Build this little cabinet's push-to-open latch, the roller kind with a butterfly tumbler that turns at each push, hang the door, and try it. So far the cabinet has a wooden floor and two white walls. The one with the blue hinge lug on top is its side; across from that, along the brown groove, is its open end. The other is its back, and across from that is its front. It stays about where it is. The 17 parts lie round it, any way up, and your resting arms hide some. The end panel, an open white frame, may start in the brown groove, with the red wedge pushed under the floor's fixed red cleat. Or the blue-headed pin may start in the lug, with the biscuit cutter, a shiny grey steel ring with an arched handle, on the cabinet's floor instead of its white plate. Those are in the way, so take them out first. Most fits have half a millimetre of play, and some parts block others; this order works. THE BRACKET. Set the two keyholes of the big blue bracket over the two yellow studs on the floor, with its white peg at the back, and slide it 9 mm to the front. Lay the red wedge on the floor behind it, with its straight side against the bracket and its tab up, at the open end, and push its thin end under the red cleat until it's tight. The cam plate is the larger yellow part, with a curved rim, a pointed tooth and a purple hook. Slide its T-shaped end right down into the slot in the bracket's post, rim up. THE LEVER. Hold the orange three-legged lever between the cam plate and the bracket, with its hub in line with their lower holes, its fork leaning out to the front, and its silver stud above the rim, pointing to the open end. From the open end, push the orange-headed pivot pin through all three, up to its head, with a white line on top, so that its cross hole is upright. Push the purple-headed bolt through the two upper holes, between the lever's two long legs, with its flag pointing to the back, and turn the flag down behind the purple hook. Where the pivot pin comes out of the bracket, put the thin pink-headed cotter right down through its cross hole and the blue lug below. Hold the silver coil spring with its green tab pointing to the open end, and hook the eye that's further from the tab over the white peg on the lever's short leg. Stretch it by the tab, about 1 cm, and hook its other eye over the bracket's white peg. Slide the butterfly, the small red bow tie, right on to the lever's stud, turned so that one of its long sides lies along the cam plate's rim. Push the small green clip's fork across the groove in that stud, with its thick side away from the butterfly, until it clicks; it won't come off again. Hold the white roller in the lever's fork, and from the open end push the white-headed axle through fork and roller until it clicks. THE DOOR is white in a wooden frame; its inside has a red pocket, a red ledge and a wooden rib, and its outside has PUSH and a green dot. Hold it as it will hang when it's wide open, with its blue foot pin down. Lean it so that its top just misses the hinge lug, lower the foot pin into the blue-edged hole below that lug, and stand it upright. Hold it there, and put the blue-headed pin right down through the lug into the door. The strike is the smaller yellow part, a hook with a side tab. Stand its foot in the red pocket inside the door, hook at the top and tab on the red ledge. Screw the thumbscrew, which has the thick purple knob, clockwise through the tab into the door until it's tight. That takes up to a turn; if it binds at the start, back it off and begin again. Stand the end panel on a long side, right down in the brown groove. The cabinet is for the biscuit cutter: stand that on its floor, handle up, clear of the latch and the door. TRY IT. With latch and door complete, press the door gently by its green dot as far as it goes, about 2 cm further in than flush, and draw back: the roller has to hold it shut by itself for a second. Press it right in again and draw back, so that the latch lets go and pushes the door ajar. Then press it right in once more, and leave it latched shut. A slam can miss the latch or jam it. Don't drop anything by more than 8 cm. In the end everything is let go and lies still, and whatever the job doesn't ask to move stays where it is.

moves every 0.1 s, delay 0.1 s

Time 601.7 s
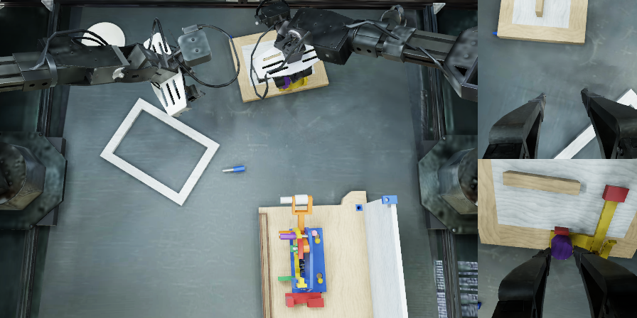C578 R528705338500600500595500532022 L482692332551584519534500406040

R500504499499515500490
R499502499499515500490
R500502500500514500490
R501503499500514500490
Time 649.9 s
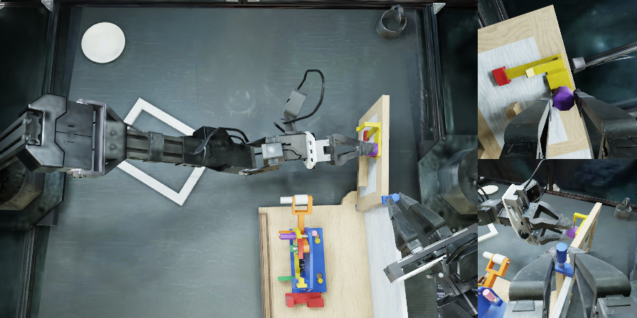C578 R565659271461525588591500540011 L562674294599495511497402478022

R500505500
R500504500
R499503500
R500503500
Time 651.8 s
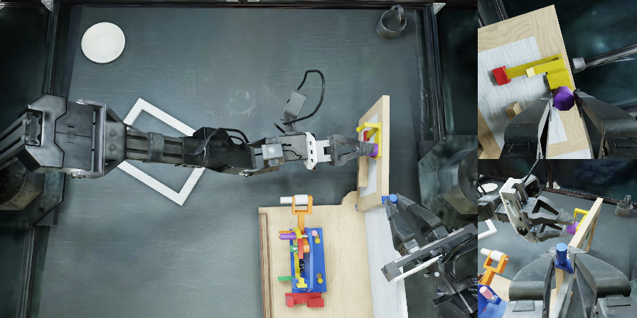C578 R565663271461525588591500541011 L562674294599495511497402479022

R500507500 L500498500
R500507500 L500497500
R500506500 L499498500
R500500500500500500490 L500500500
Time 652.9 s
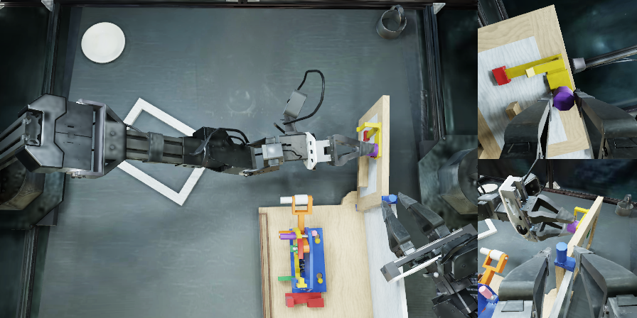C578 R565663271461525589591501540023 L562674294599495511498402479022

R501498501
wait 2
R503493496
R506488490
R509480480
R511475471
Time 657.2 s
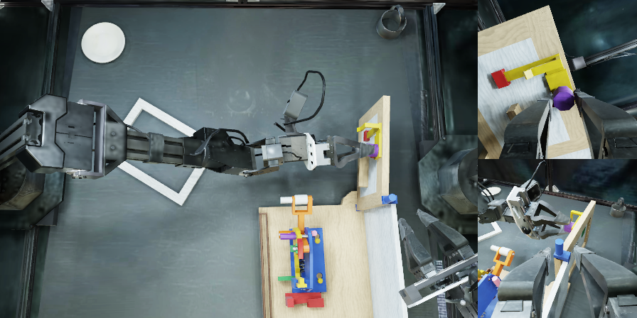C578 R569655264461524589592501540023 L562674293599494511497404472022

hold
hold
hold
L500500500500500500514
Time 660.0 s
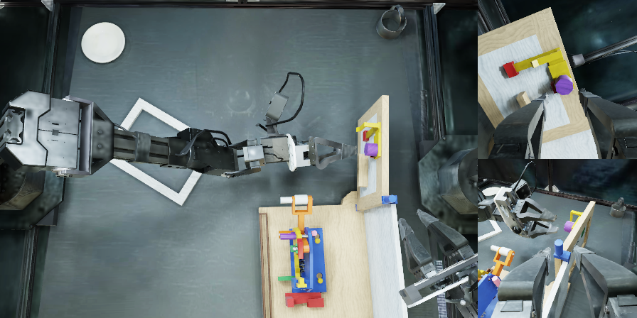C578 R569655264461524589592501540023 L554675293599494511497404472034

L491498497
L493499498
L496499498
L498500498
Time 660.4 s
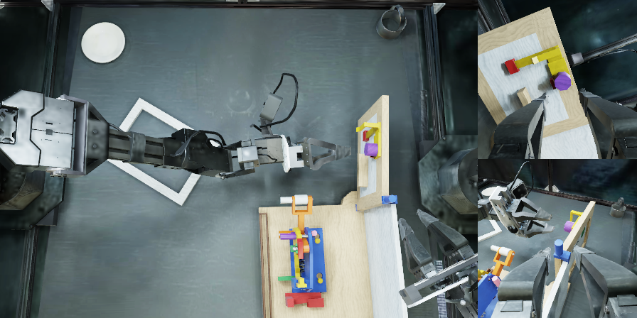C578 R569655264461524589592501540023 L552675293599493511497404472034

hold
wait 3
L499499498
hold
hold
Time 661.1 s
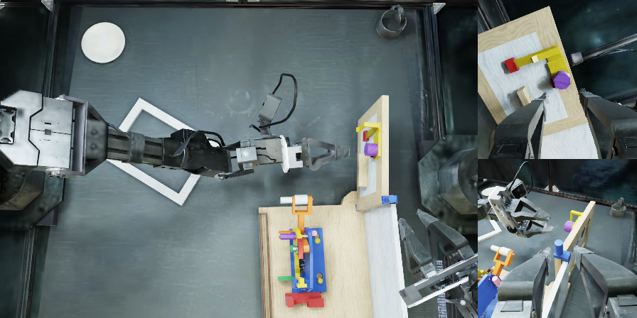C578 R569655264461524589592501540023 L551675293599493511497404472034

hold
hold
R500482502 L481502497
R500465503499500499500 L463503495501500501500
R504473526492502498500 L451500480508505504495
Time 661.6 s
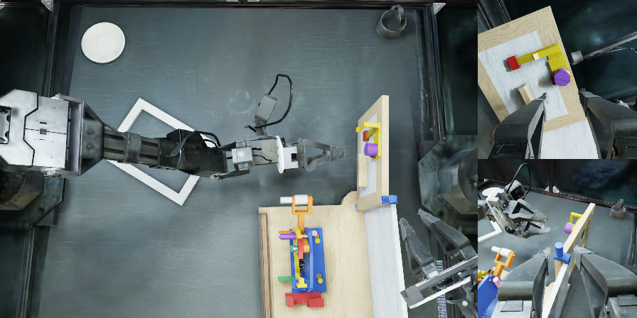C578 R569650264461525588591500541023 L545675292599494511497404472034

R508490548485503496500 L447499468514509507495
R510506562481505494506 L446497458518512509490
R512514566481505492506 L446499455519512510490
R513519565481504491505 L446501455521513511490
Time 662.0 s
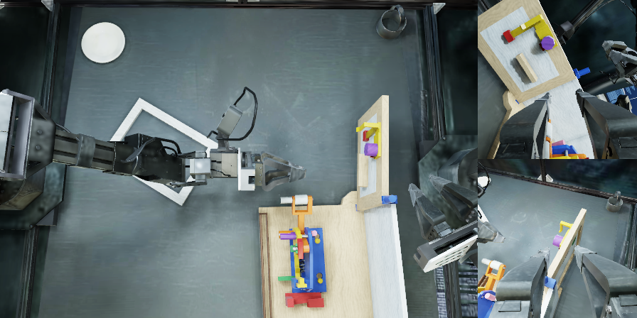C578 R571648279465544583592503538026 L529673281600500500500410457025

R514521564480504491500 L447503454521513512491
R514521561480504492500 L454512450523515512491
R515521559481505493500 L462520445524516512493
R514518553483505494500 L479529440525518511494
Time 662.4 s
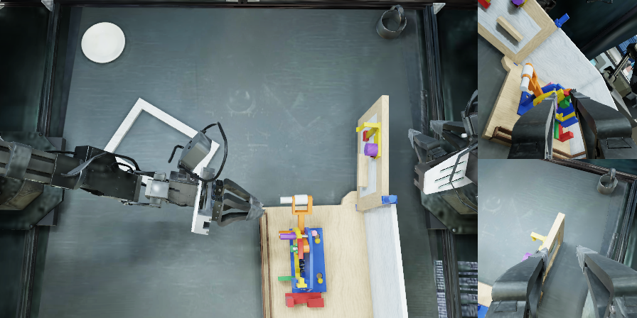C578 R576654301474567569594502534029 L511672264598514485500425434012

R512517548484504494500 L492535438525519510500
R509515545484504495506 L503538439525519508495
R507513545484504496506 L508540439525519507495
R505510551483505497506 L514544442521517507500
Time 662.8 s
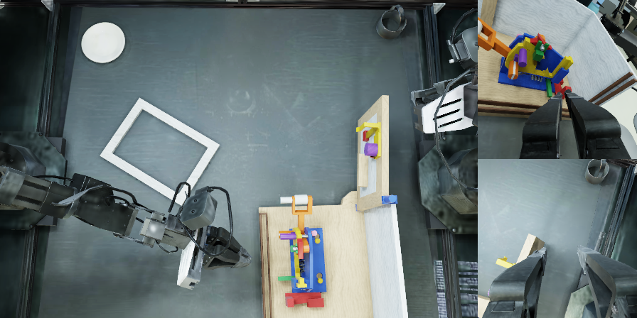C578 R581659320484583553595499530035 L508682240589532467486452414000

R505510557482506497500 L519547447518514506500
R506511563481507497500 L525547463511508504500
R507512564480506498500 L529544478505503503505
R508512564480506498500 L521530491
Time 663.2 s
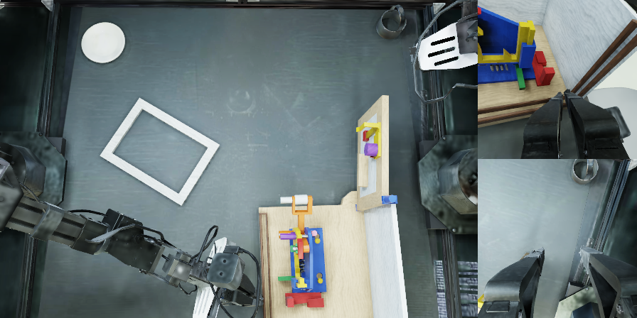C578 R585663340492594534597499526037 L515695225583541461476464410000

R509513564479506497500 L511518498
R510515564480505496500 L505511500
R512517563480504496500 L504509501
R509530552485503498500 L503509501
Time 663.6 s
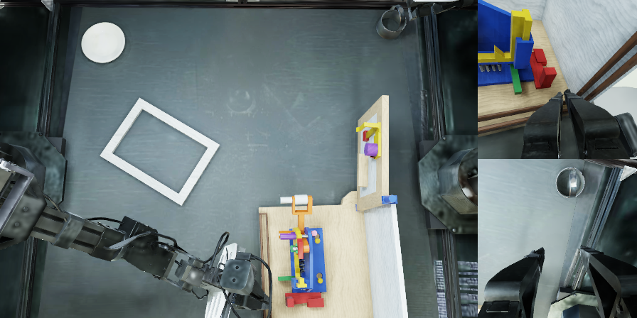C578 R588667359499599512598498522037 L517697224582542461476464410000

R506542542491503499500 L503510502
R502544529497502501500 L503510502
R499541521 L503510502
R499524513 L503510502
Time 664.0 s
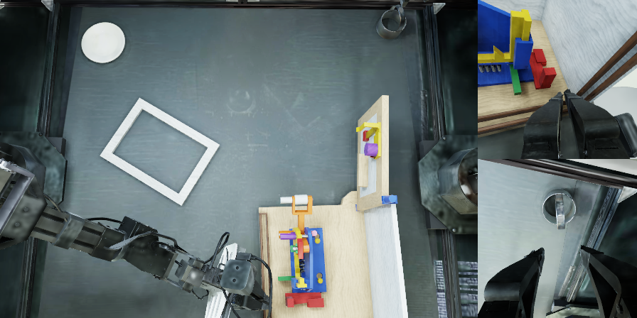C578 R589683373502600501598498520037 L517697224582542461476464410000

R501511505 L503509502
R501504501 L503506502
R501503500 L502503502
R501502500 L502502502
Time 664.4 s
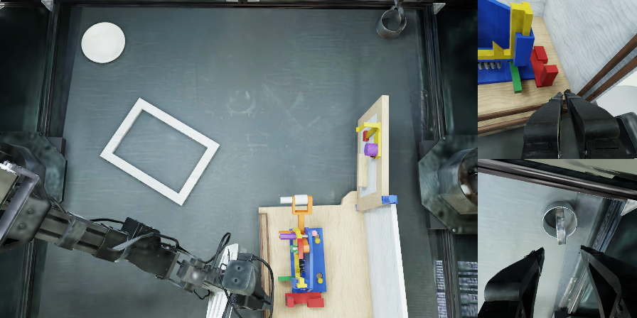C578 R589685375501600501598498520037 L517699224582543462476464410000

R502502499 L501502502
L501501502
L501501502
R501502499 L501501502
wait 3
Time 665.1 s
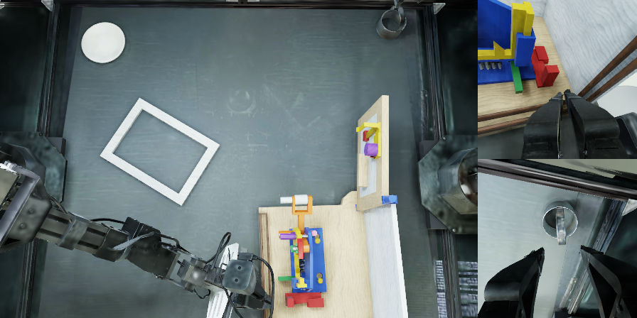C578 R589685375501600501598499519037 L517699224582543462477465409000

hold
hold
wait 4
R500507501500498499500 L503503498500500500490
R500513501500497499500 L505506498
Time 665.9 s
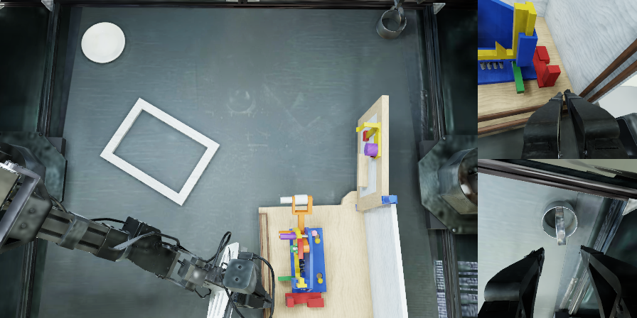C578 R590686374500600501598499519037 L518699224582543462477465409000

R499512501 L504505498
R499513500499498499500 L505504498
R499514500499497499500 L505504498
R500514499 L505503498
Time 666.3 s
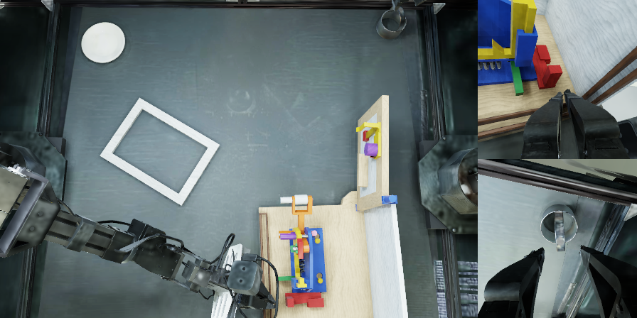C578 R590690375501600501598499522037 L519702223582543462477465409000

R499513500 L506503498
R499512499 L507503499
R499509499 L505502499
R499509499 L505501499
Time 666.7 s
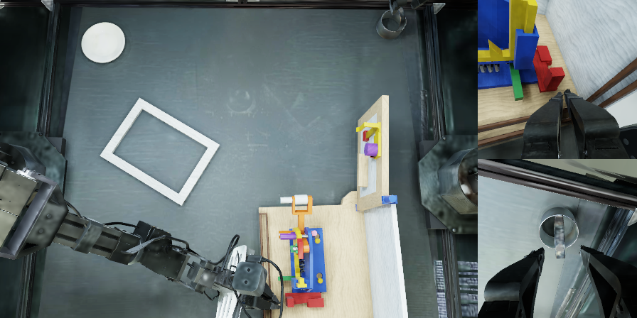C578 R590693375501600501597499522037 L521703223582543462477465409000

R499510499 L505500499
R499509499 L504500499
R499506499500499500462 L502500500
R499504499500499500462
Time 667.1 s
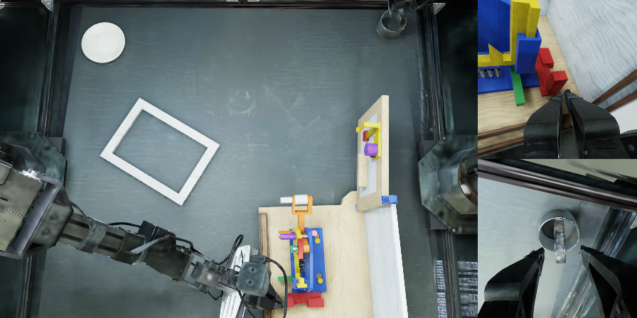C578 R590695375501600501597499523023 L523703223582543462477465409000

R499502499499500500477
R498501499499500500490
R499502499499500500490
R498502499500500500490 L500498499
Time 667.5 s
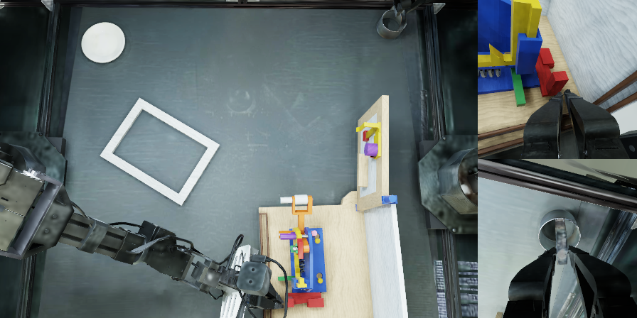C578 R590695375501600502597499523011 L523703223582543462477465409000

R498502499 L500498499
R498502499
R498502499
R499502499
R499502499
R499502499
hold
R498502499
R498501499
R499502499
hold
R500502499
hold
R499502499
R499502499
hold
L502499500500499500505
R499502499 L503500500
L504499500
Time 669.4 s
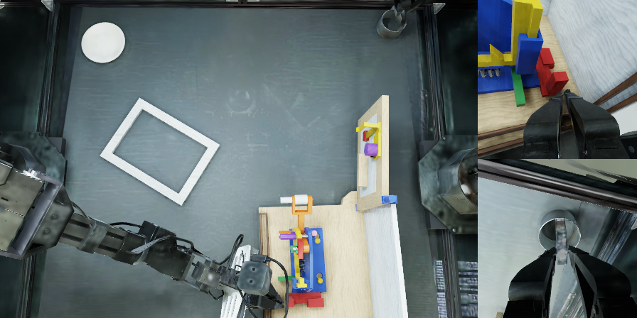C578 R590695375501600502597499523011 L523703223582543463478464409000

L504500500
R500502499 L505501499
L506502500
L507503501
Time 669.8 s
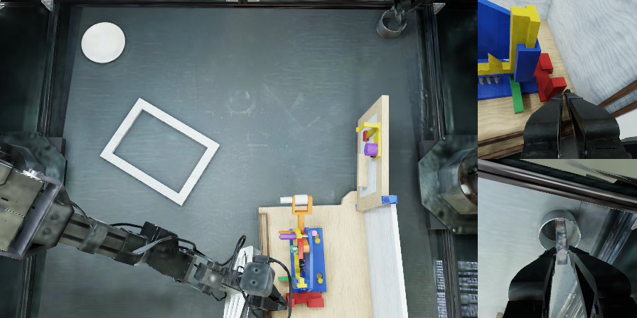C578 R590695375501600502597499523011 L524702222582543463477464409000

L508504502
L500500500
L500500500500500500500
hold
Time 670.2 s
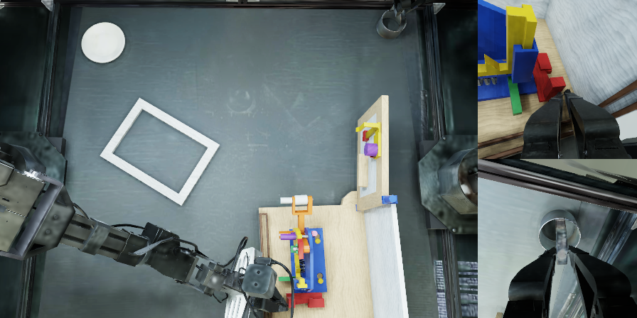C578 R590695375501600502597499523011 L525702222582543462477465409000

hold
hold
hold
R499483495 L486490504500500500490
R499463492 L472481507
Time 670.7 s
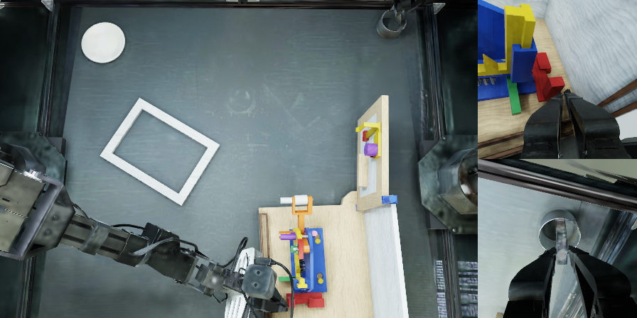C578 R590695375501600501597499523011 L524702222582544462477465409000

R482456482500492500490 L463480522506500503500
R463455478502485501490 L459486532513502507500
R448465470502479501490 L462498546516500515500
R444471465502476501490 L467507557517498520500
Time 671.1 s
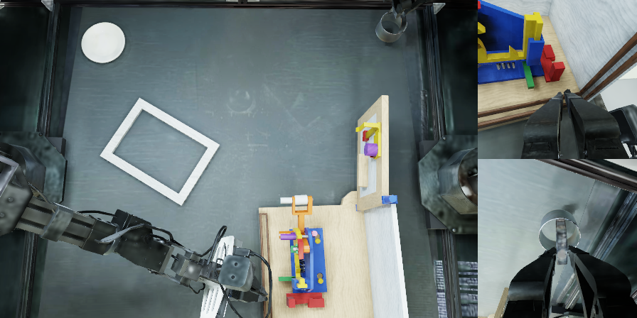C578 R583685367502600498595498532011 L513695230579550465477472407000

R447475460502475501490 L465512562514495524514
R450477457502475502490 L461513560511494525509
R455478452502474502490 L456509555511496524515
R459481448501474501490 L451509553512499524508
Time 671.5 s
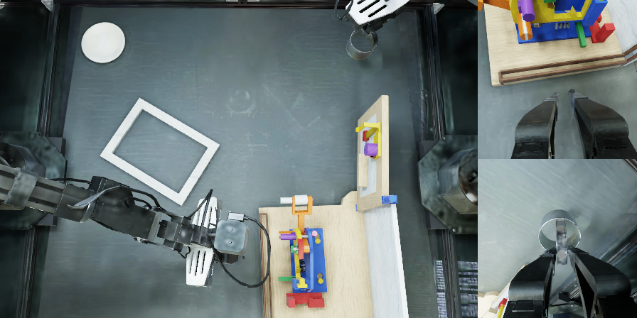C578 R563678351501600500578499562011 L500696253562576481490483402012

R463482444501474501490 L447507549513505523514
R467483441500474500490 L445505547514509523510
R472482439500473500490 L443502543514513523515
R476483438500473500490 L441500540514516523510
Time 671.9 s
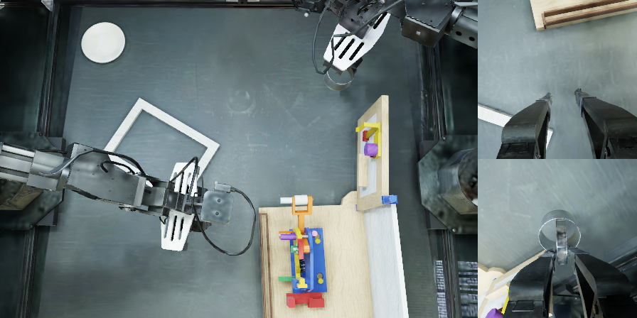C578 R552674333501600500558499581011 L486695268542590489485496401027

R481483436500473501490 L438499537512518523515
R486483435500472501490 L437497535510519523510
R492483434500472501490 L435496531507520523506
R496484433500472501490 L434495529505520523500
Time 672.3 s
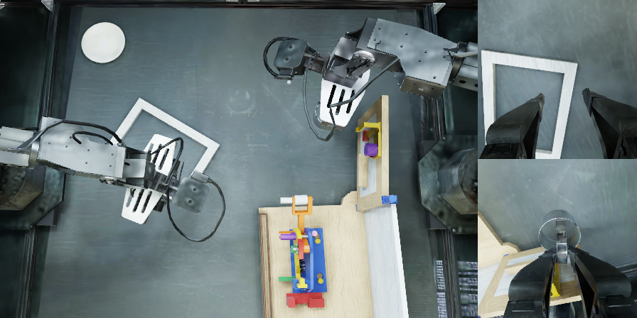C578 R544669307501600501524499597011 L464692282515599497459503409043

R502487432500476500490 L453512518503513517500
R507490432500480500490 L473530508501505511500
R511493433500486500490 L486528501500502506500
R514496434500492500490 L490519500500501505500
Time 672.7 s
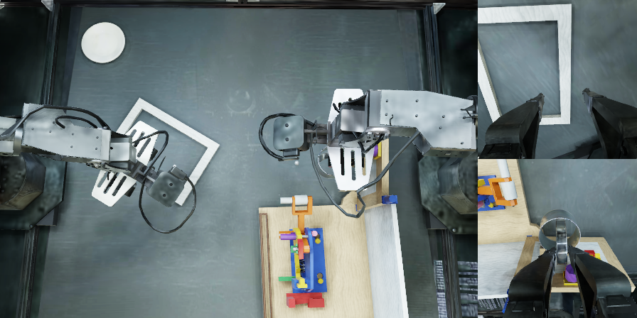C578 R545666286501600501501499600011 L454694287503600499449500414043

R515499434500496501490 L492512500500501505500
R515501434 L492510499500500505500
R515501434 L492509499500500504500
R515501435 L493509499500500504500
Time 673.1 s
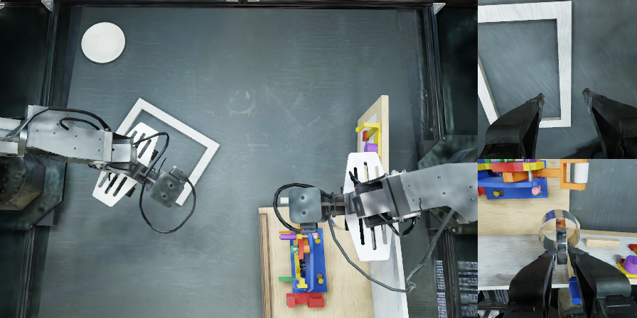C578 R550667262500600501497499600011 L453696287503600499449500414043

R513522448 L493509498499501504500
R509542461499498500490 L493508498499500504500
R506548474 L493508498500500504500
R506543481 L492508499500500504500
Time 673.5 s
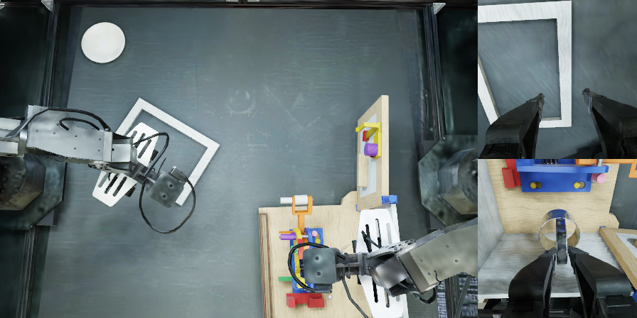C578 R555678244500600500496500600011 L453696288503600499448501414043

R504525489 L493508499500500504500
R502511495 L493508498499500504500
R500502500 L493508498499500504500
L493508498500500504500
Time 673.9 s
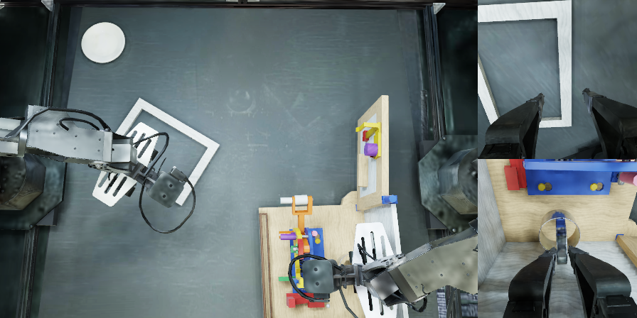C578 R556684241500600500495500600011 L453696288503600499448501414043

L493508499500500504500
L493508498499500504500
L493508498499500504500
L493509498500500504500
L493508499500500504500
L493509498499500504500
L493508498499500504500
L493509498500500505500
L492508499500500505500
L493508498499500504500
L493508498499500504500
L493508498500500504500
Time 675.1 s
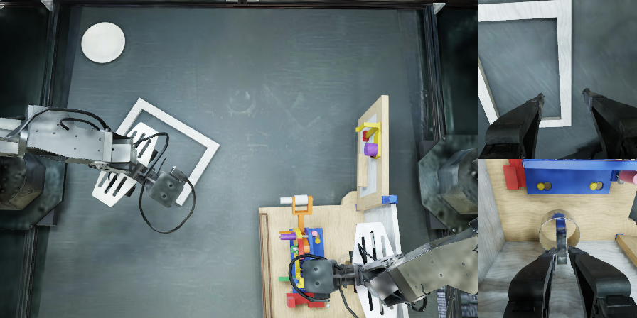C578 R557684241500600500495500600011 L453696288502600499448500414043

L494508499500500504500
L494508498500500504500
L494508498499500504500
L494508498499501504500
L494508498499500504500
L493508499500500504500
L493508499500500504500
L494508498500500504500
L494508498499500504500
R500504500 L493515498499500504500
R501508500 L493522499500500504500
R501508500 L492522500500500504500
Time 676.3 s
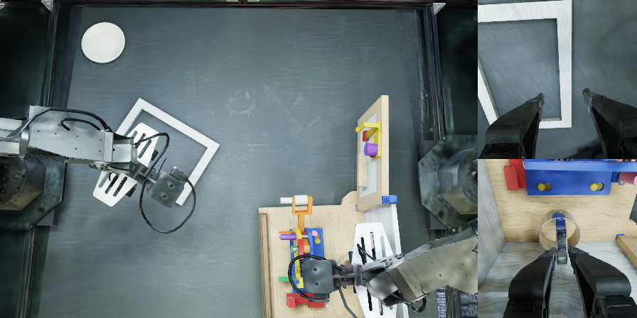C578 R556685241500600500495500600011 L453697288503600499448501414043

R503509502 L491521499500500504495
R503509502501500500490 L492520499500500504495
R503509501 L491519500500500505500
R504508502 L491517499499500505500
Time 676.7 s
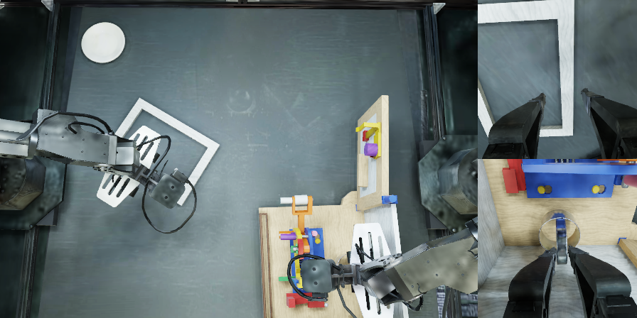C578 R556687241499600500496500600011 L453701288503600499448501415040

R505509501 L491516499499500504500
R504509501 L491517499499499504500
R504510501501499500490 L491517499500500504500
R504509501 L491516498500500505500
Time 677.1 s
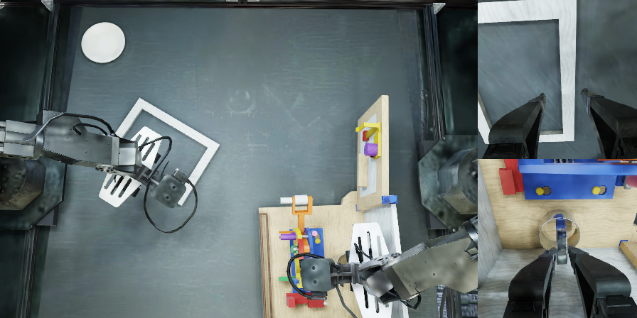C578 R556689241499600500496500600011 L453704288503600499448501414040

R505506501 L491513498500500505500
R504504500 L491510498499500505500
R504503500 L491509498499500504500
R504503500 L491509498500500504500
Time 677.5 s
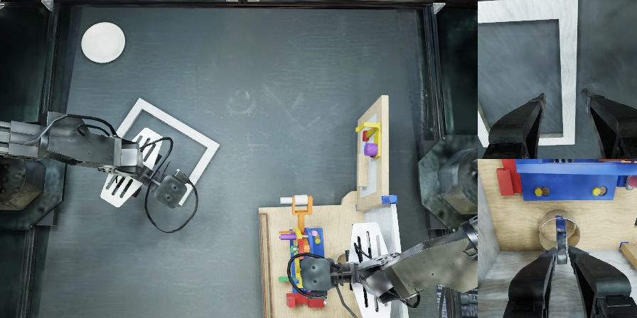C578 R556690241498600501496499600011 L453705288503600499448501414040

R504503500 L491509498500500504500
R504503500 L491508498500500504500
R504503501 L491508498499500505500
R504502501 L490508498499500505500
R504502501 L491508498500500504500
